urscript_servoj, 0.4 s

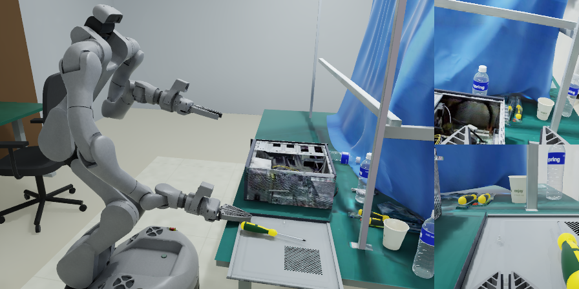R joints -38 -30 -70 -63 42 41 -41, 592 -188 20, 98 -2 -17, -3 -100 0, 5. L joints 80 8 49 -156 1 44 44, 441 7 356, 97 -8 -25, -4 -99 16, 58. Base. Camera 664 -1263 703, -16 93 -34, 99 17 0
servoj([-0.6718, -0.5315, -1.2249, -1.0967, 0.7323, 0.7146, -0.7219]) # right
rq_move(245) # right
servoj([1.3902, 0.1385, 0.8563, -2.7179, 0.0178, 0.7673, 0.7631]) # left
rq_move(131) # left
set_base([0.000, 0.000, 0.0000])

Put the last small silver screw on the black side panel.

servoj([-0.6718, -0.5300, -1.2249, -1.0939, 0.7322, 0.7171, -0.7207]) # right
rq_move(212) # right
rq_move(128) # left
set_base([0.000, 0.000, -0.0001])
